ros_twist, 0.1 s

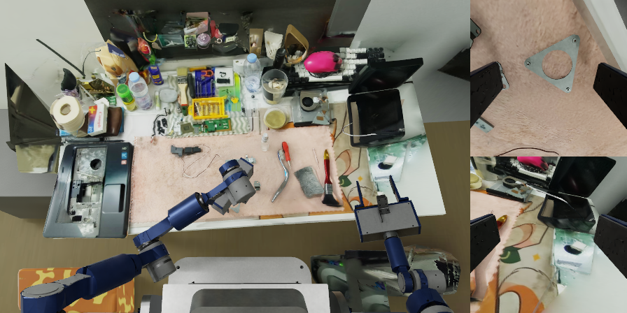R 386 -395 137, 93 1 -37, 11 -96 26, 86. L 373 20 34, 1 -4 -100, -82 58 -3, 86. Camera 57 19 1264, 35 0 -94, 0 -100 0

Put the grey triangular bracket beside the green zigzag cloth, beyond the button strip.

right_twist: {linear: {x: 0.000, y: 0.000, z: 0.000}, angular: {x: 0.00, y: 0.00, z: 0.00}}
right_gripper: {position: 0.086}
left_twist: {linear: {x: -0.017, y: -0.013, z: 0.004}, angular: {x: 0.08, y: 0.03, z: -0.13}}
left_gripper: {position: 0.086}
